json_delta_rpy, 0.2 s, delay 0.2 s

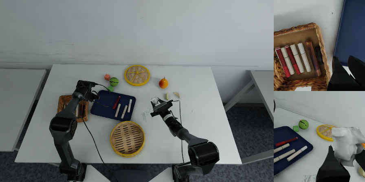R 377 -157 182, 87 43 -23, 47 -87 15, 43. L 421 280 111, 14 11 -98, -10 -99 -13, 23. Camera -103 -31 1045, 54 -1 -84, 1 -100 2

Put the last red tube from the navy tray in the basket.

{"right": {"grip": 0.38}, "left": {"position": {"x": 7.9, "y": -26.6, "z": -1.0}, "rotation": {"roll": -1.0, "pitch": 0.0, "yaw": -2.4}}}
